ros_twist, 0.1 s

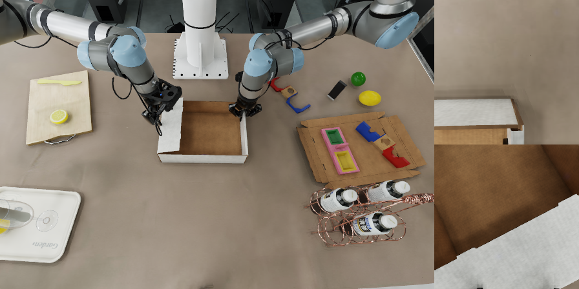R 393 -141 98, 1 14 -99, 85 -52 -6, 75. L 371 167 35, 0 1 -100, 5 100 1, 10. Camera 855 -9 799, -43 7 -90, 6 100 5

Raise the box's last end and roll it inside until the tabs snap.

right_twist: {linear: {x: -0.038, y: -0.025, z: -0.067}, angular: {x: -0.22, y: 0.07, z: -1.26}}
right_gripper: {position: 0.075}
left_twist: {linear: {x: 0.000, y: 0.000, z: 0.000}, angular: {x: 0.00, y: 0.00, z: 0.00}}
left_gripper: {position: 0.000}
